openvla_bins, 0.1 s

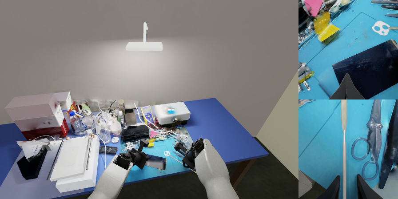R 210 368 842, -20 68 70, 63 -47 63, 24. L -23 328 852, 46 20 86, 78 36 -51, 0. Base. Camera 807, -1 -81 -59

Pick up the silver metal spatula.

128 128 128 128 128 128 68 128 128 128 128 128 128 0 128 128 128
